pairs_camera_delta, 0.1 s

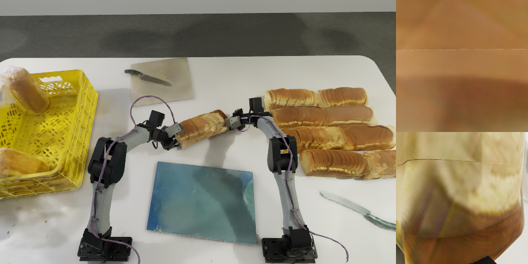R 150 -61 1196, -79 3 61, -22 -95 -24, 4. L -112 44 1138, 54 22 81, 46 73 -50, 51. Camera 1002, -2 -54 -84

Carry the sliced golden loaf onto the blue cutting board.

R: position x=-6 y=+2 z=-2 rotation rx=-0.3 ry=-0.8 rz=-0.3 grip=+1 | L: position x=+4 y=-7 z=-3 rotation rx=+1.5 ry=+0.9 rz=-0.1 grip=-1
